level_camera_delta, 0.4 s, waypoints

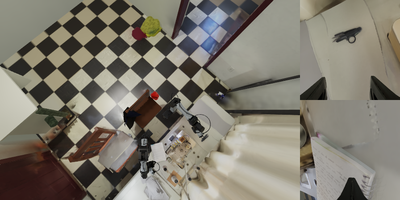R 55 1732 -327, 67 72 16, -67 68 -29, 0. L 523 1541 21, 51 78 -37, -83 32 -46, 48. Camera 1779, 0 97 23, 100 0 0

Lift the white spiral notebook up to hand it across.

R473471525501500488500 L467475523466470504501
